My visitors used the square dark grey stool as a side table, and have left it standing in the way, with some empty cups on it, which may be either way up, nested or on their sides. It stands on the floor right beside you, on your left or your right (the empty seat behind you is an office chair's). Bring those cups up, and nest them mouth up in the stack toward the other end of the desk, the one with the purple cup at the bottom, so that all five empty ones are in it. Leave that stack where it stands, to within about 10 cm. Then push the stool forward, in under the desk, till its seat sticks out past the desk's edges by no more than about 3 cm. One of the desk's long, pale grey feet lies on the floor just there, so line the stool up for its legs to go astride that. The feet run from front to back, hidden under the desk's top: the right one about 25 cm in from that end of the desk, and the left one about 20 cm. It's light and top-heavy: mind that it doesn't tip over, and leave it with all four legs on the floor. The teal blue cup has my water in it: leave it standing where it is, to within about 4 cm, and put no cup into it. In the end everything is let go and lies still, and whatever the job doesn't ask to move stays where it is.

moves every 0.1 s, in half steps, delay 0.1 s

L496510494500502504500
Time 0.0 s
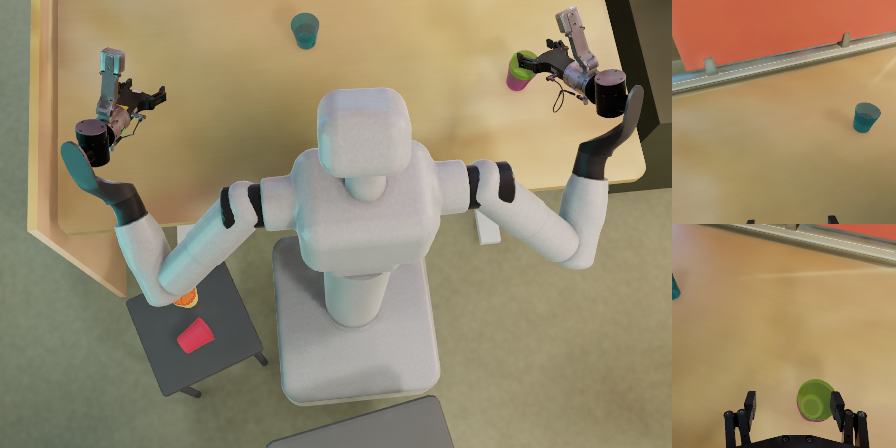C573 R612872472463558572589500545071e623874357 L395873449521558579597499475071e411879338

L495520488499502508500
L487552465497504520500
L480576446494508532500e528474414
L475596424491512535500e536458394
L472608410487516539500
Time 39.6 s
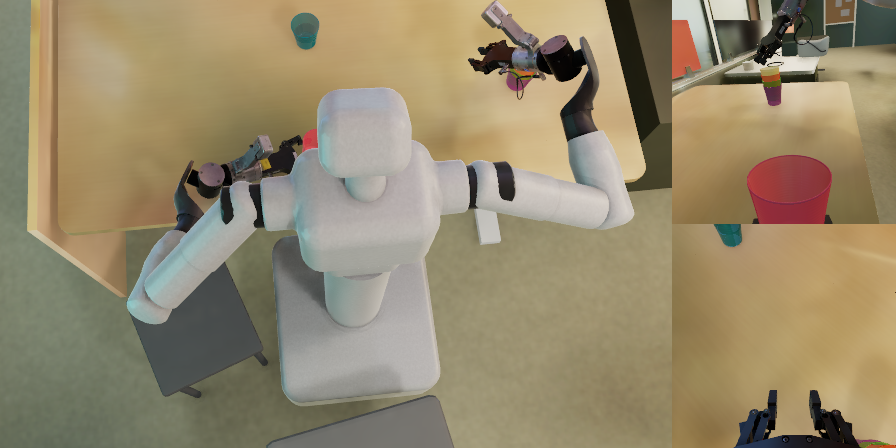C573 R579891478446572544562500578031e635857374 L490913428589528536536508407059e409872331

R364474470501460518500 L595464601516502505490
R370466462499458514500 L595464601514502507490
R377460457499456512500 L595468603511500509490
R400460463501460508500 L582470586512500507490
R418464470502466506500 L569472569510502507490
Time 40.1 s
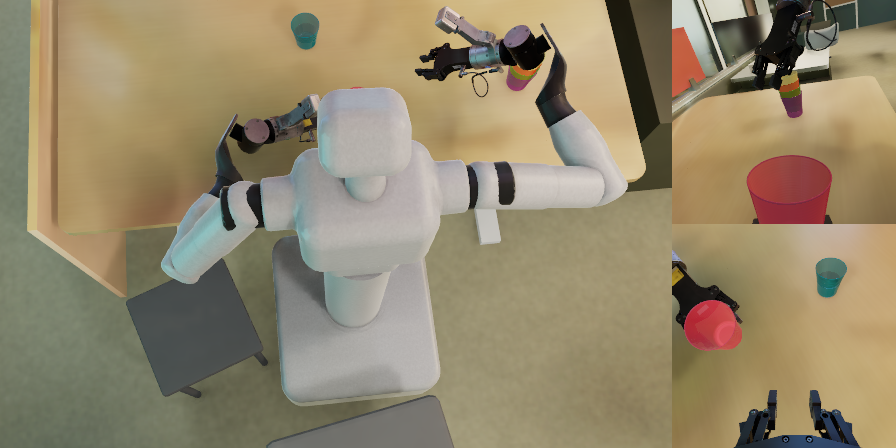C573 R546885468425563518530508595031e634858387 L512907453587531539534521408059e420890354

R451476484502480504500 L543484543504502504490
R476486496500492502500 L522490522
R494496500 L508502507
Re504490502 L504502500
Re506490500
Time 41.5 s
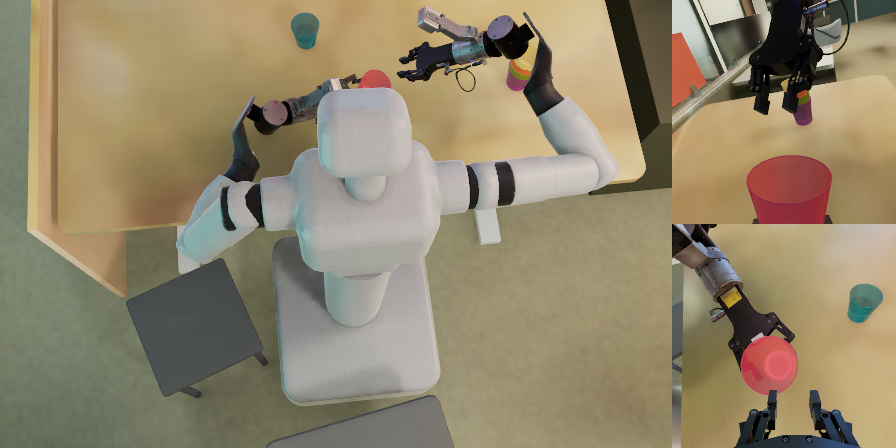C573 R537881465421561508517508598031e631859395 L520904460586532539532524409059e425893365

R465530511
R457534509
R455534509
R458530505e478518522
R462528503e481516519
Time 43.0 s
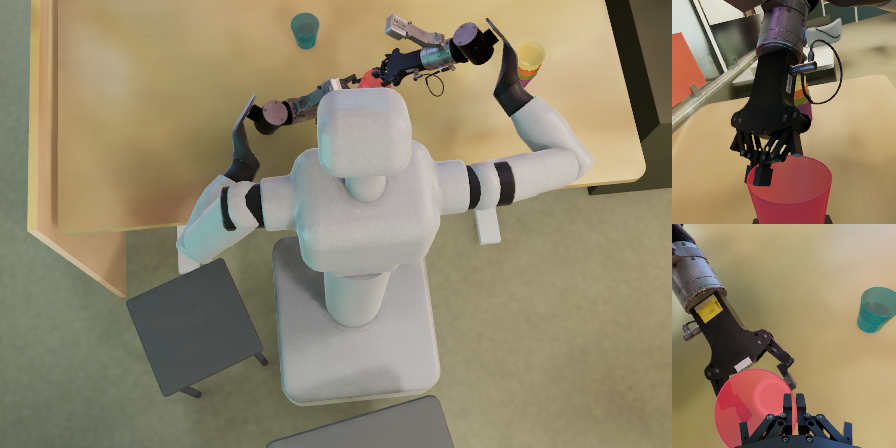C573 R522893468422562508517509598004e622868402 L520904460586532539532524409059e425893365

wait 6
L500500500500500502514
L500500500500500502512
L490496495502500500510
L481492491
R508498503 L459486483
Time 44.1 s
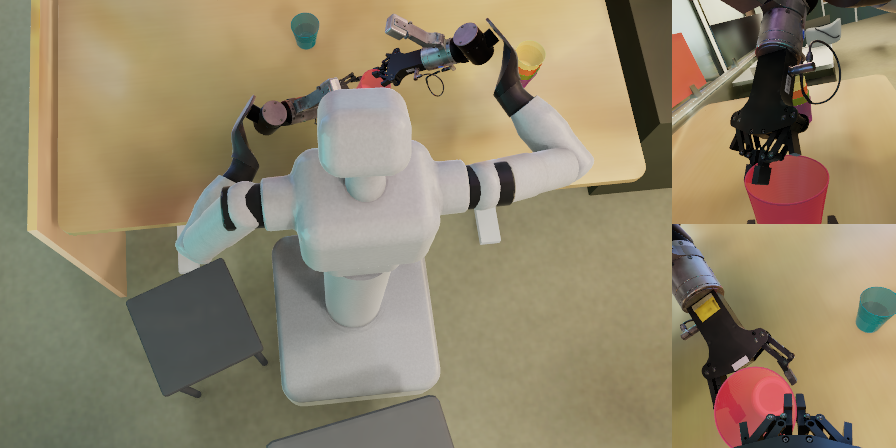C573 R522893468422562508517509598003e623868402 L519904460586532539532524409070e424893364

R516496507498502498497 L444480476
R550488528494510494497 L422488466494496502500
R577478542493516489497 L411498457488494501500
R608472560493522487497 L394516444480492501500
R622468563493526487497 L384528435474488500500
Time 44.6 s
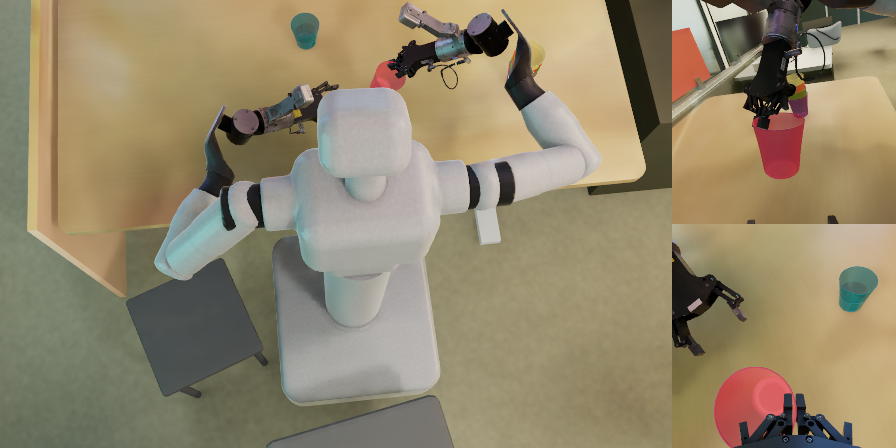C573 R534891474426567511525512596003e626863401 L502901451586534539535518408070e415886352

R634468566495530486497 L379536429470486502500
R632468562495530488497 L381536423468486502500
R634468556497532490497 L382538419468486506500
R637470552499532492497 L384538413469484508500
R639472544496532494497 L390536408469482508500e521434405
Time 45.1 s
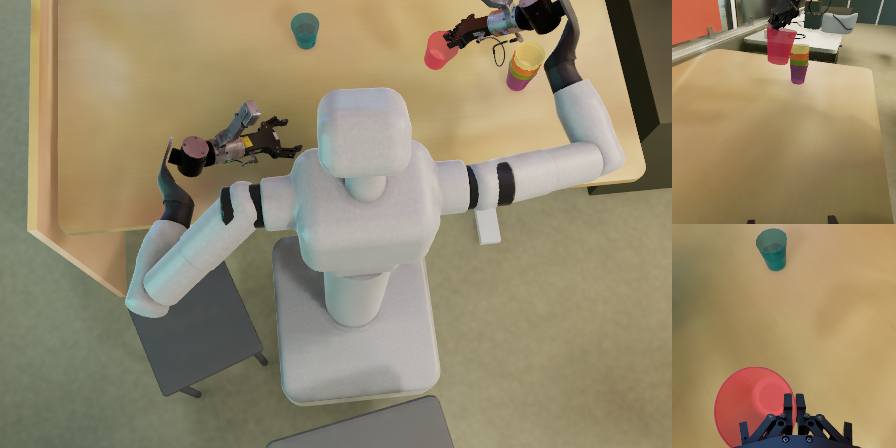C573 R568884489439575525551513585003e633851399 L472908432581544539546493411070e408869329

R642474538496534494497e522450480 L395536402469480508500e533436410
R644476529497534492497e522448476 L401536399471476512500
R647482519495534492497 L406538393471476514500
R642496506490534493497 L414542387469476514500
R639506496488532493497 L416548386467474518500e551432440
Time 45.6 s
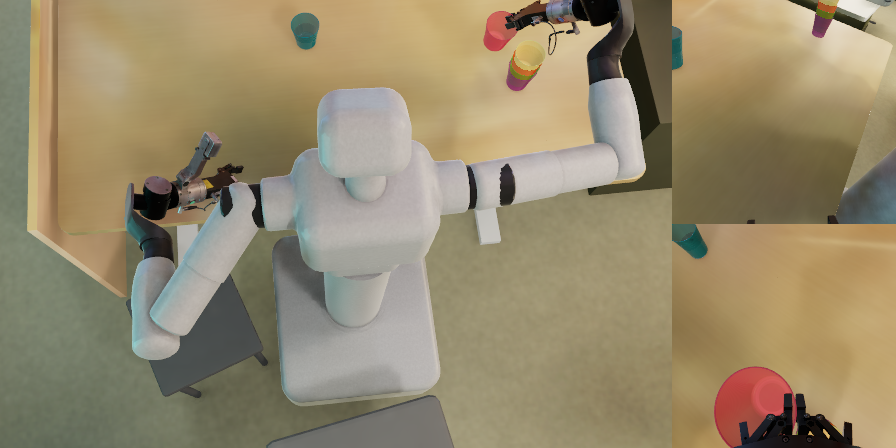C573 R604879496453580538574512566003e638840393 L447918407569561539563477426070e416852308

R609514490488524493497 L424558384466474520500
R579516488490518495497 L432566385468474520500
R541512493496508498497 L440578389468474520500
R516506497 L446584392466474520500e556502476
R502504498 L456590392466476520500e557520482
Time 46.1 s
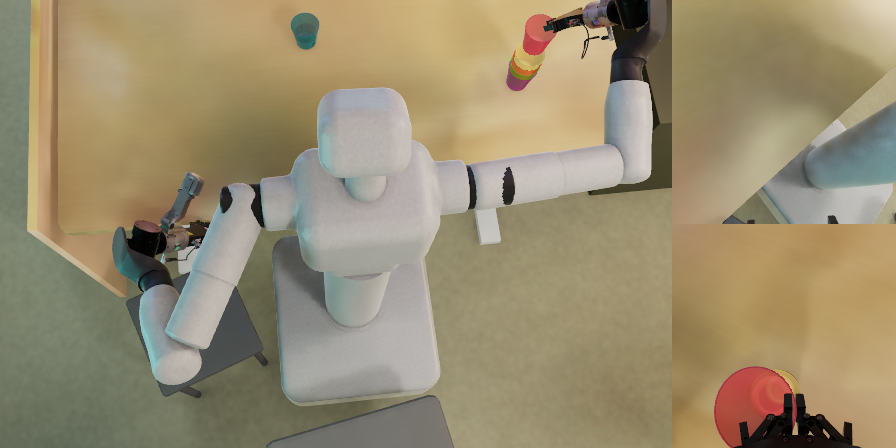C573 R625882494463584539585513552003e639836391 L429935378547582531582472449070e429840297

L459592403470476520500
L461596403468478524500
Re502486500 L465596401466480526500e542536497
Re502486500 L471594402466480526500e550546500
R504498500 L473594406470478528500
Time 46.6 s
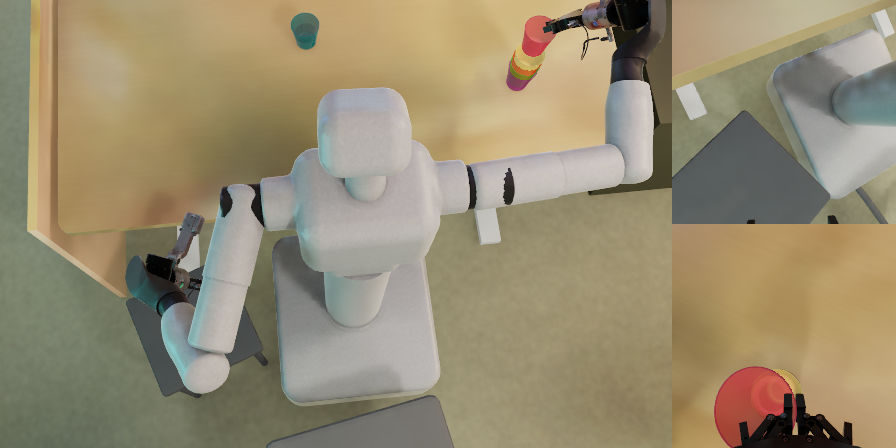C573 R625882494463584539584513552003e639835390 L417959351522597511595481474070e440846294

L475594402468482530500
L479594400464484529500
L481592402464484531500
L481590402463484533500
L485586403461486533500
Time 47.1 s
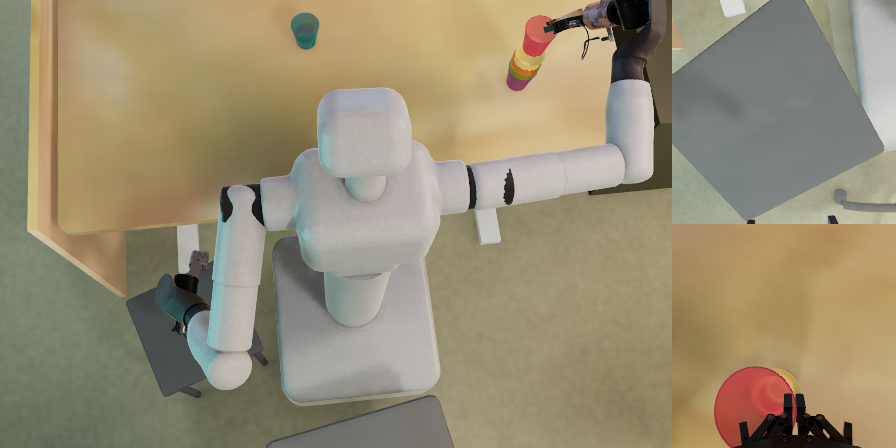C573 R625882494463584539584513552003e639835390 L408983325492598480599507491070e448859298

L487584407459486533500
L492572421466488528500
L497562436470490524500
L497538460479492515500
L503522482489494507500
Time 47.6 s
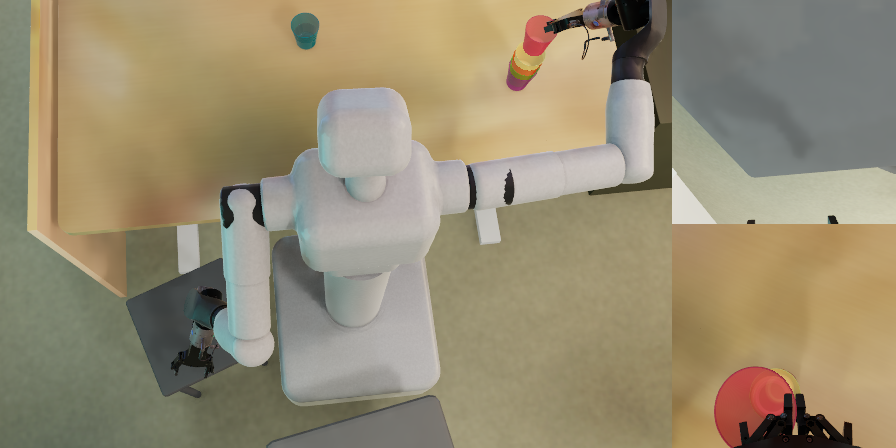C573 R625882494463584539584513552003e639834390 L404999303471581450595531494070e455878310

Re500488500 L494506494496498506500
Re500488500 L500502496
R502496500
L496498498
R498504498 L498498498
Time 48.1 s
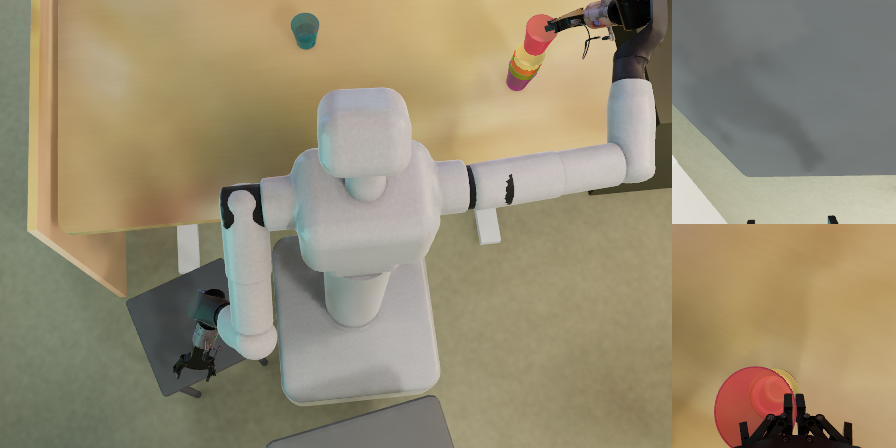C573 R626882494463584540585512552003e640833390 L404999302470579447594533495070e456881313

hold
hold
hold
hold
hold
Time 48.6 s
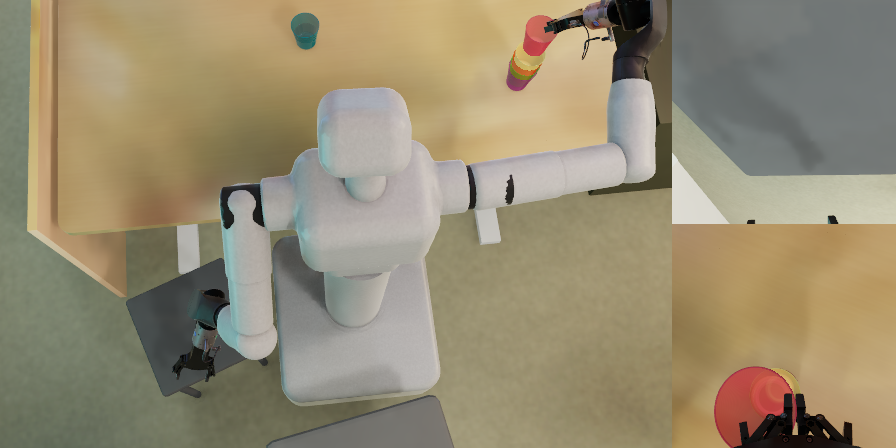C573 R625882494463584539585513552003e640833390 L404999301470579446594533495070e456881313

hold
R500504500
R500510498502502502497
R500530496504502504497
R501546492
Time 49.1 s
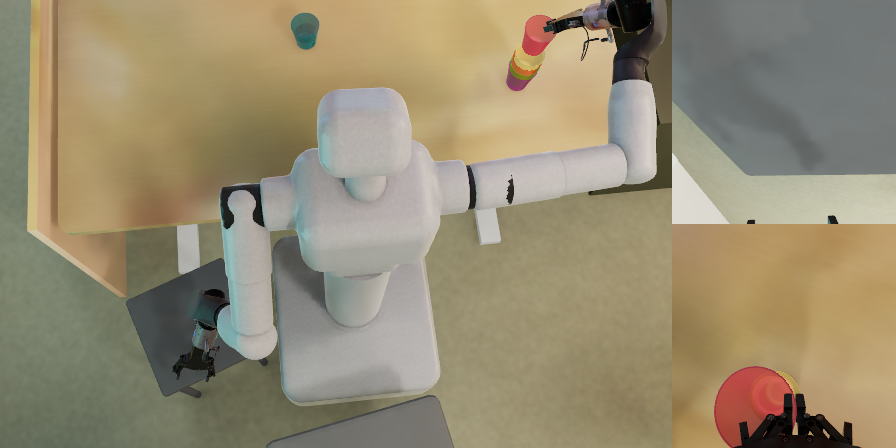C573 R625883494462583541585513552003e640833389 L404999301470579446594533495070e456881313

R501560492
R500564494
R500558494
R500552494
R500540496
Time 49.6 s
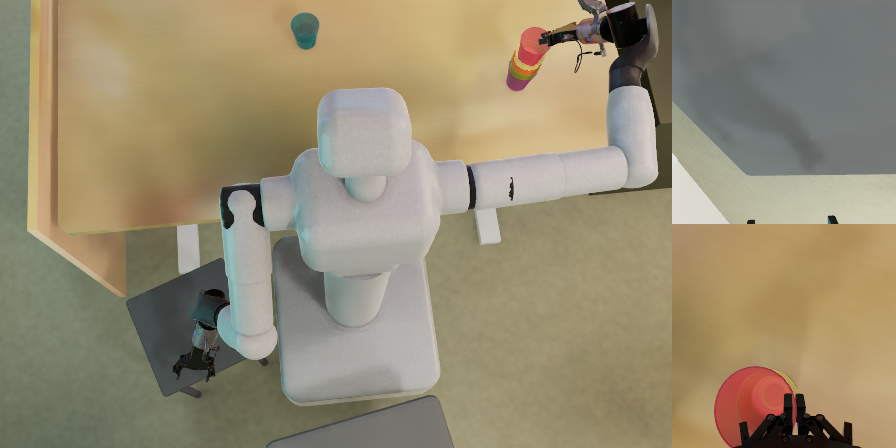C573 R625896494462583542585513552003e640833388 L404999301470579446594533495070e456881313

R498532498
R498518498
R498510498
R500506498500500500523
R500504498500500500523
